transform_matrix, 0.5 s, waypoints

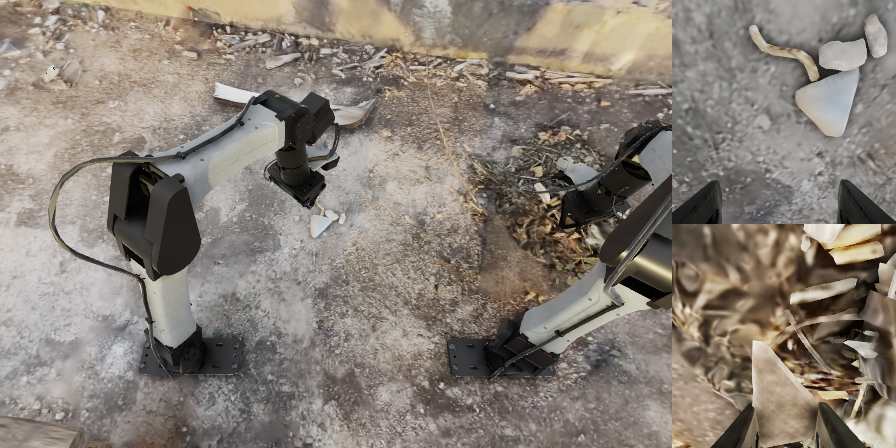R 268 -490 80, -1 1 -100, 27 -96 -1, 29. L 320 94 106, 2 1 -100, -67 -75 -2, 56. Camera -70 0 733, 46 2 -89, 1 -100 -2
right matrix: 0.963 0.268 -0.014 0.268 0.269 -0.963 0.006 -0.490 -0.012 -0.010 -1.000 0.080; gripper: 0.029
left matrix: 0.745 -0.666 0.018 0.320 -0.667 -0.745 0.007 0.094 0.009 -0.017 -1.000 0.106; gripper: 0.056

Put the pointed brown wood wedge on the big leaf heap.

right matrix: 0.963 0.270 -0.014 0.268 0.270 -0.963 -0.008 -0.500 -0.016 0.004 -1.000 0.064; gripper: 0.022
left matrix: 0.724 -0.690 -0.004 0.310 -0.690 -0.724 0.011 0.071 -0.011 -0.006 -1.000 0.103
